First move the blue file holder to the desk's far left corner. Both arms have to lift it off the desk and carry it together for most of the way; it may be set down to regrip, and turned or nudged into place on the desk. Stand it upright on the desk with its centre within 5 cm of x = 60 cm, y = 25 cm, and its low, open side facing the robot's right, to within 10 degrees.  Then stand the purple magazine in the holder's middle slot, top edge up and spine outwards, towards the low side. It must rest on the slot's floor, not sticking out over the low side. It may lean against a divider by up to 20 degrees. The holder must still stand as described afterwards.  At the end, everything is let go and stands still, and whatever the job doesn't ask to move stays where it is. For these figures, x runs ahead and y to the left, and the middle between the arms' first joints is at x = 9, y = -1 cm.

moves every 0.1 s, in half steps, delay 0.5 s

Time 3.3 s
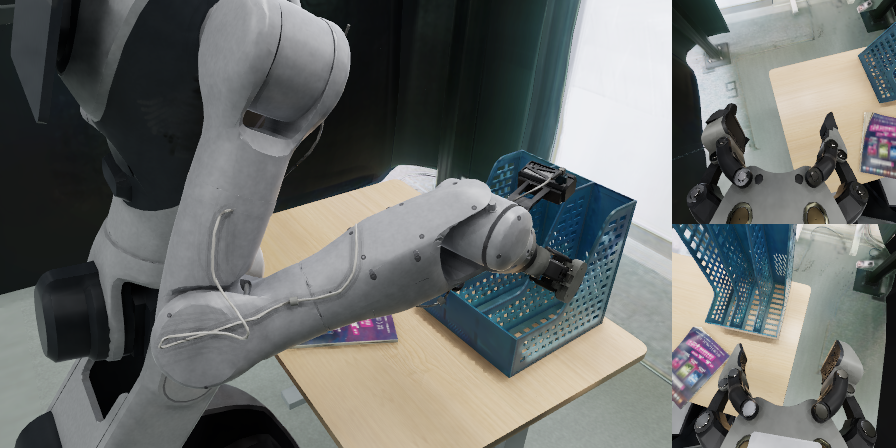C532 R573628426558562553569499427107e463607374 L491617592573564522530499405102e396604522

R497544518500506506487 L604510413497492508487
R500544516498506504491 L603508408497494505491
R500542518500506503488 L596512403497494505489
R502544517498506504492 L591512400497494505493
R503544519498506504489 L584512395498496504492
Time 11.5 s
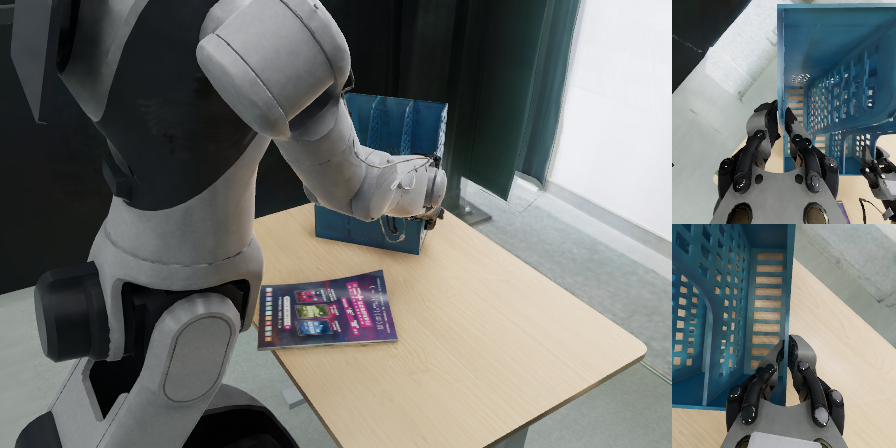C532 R551679547522570568595500470004e504598442 L500641593519577561595500470004e429610505

R502502496 L503504497
R503504497 L503504497
R503502497 L503504497
R503502497 L503504497
R502504496 L502504496
R502502496 L502504496
R502502496500500500540 L503504497500500500540
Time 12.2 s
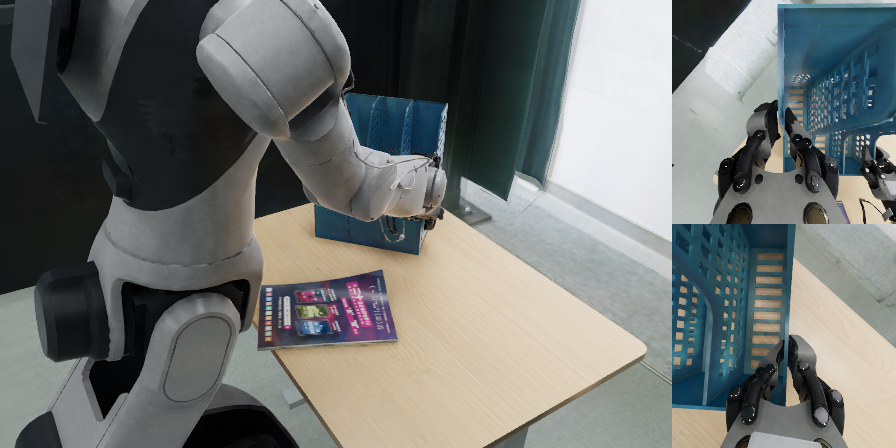C532 R551679547522570568595500470004e504598442 L500641593519577561595500470004e429610505

R503504497500500500540 L503504497500500500540
R507500499500502500536 L502504496500500500537
R508494501502502499516 L502502496500500500518
R507492505502502499505 L500502497500500500506
R504494505
R502494506
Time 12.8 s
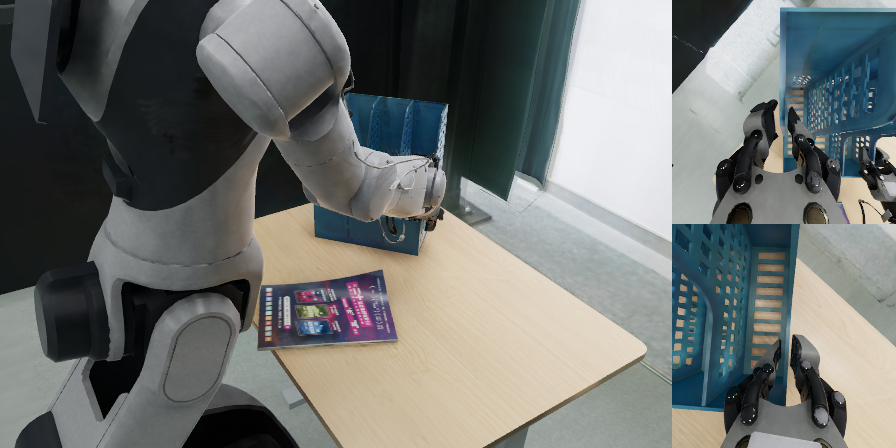C532 R550679547521571567595500470023e503598442 L500641593519577561595500470023e429610505

R501494504
R496480490 L498480491504502499500
R493468474 L496458483509504498500
R489460451 L496430477516516494500
R488454434 L498412476519526491500
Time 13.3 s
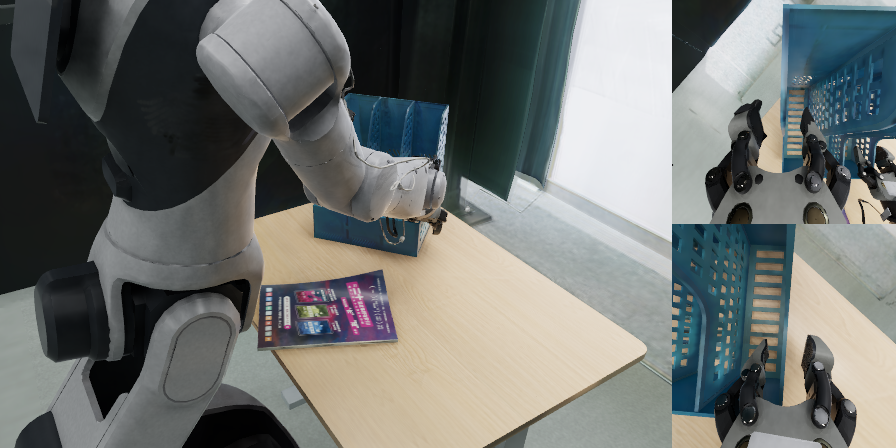C532 R551680546522571567595500469049e503599441 L500642593519577561595500470050e429610504

R490450427 L498418489519536491500
R491452423e473536417 L503430497516546491500
R497458418e481528416 L504448510512548495500
R500464415 L506458519509548495500
R500466415502500499500 L508466525506548498495
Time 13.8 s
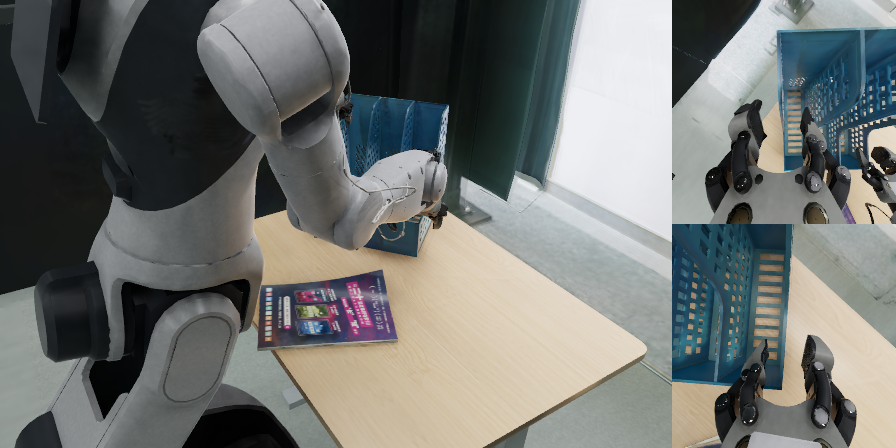C532 R550672540522571567595500470049e497606432 L500631589526571565593500463050e424611503

R505466414 L508474528503546500495
R507474410 L511482531501546502500
R508476408502498499500 L512486532500548503500
R510480407 L514492535498548507500
R513482404 L517494535499546508500
